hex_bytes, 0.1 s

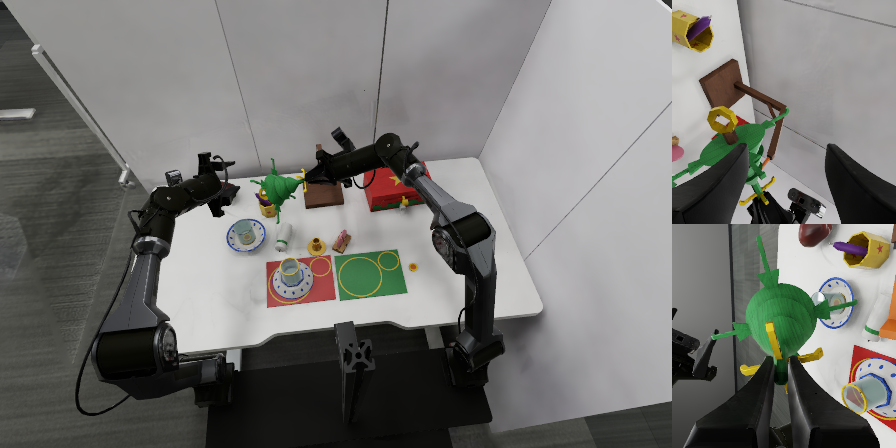R -73 686 588, -88 48 5, 48 87 10, 11. L -257 646 561, 36 49 79, -8 -83 55, 54. Camera 975, -1 84 55, 100 1 0

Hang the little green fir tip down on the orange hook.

7F37AD83A8E37F288DFFF800800800800800800778
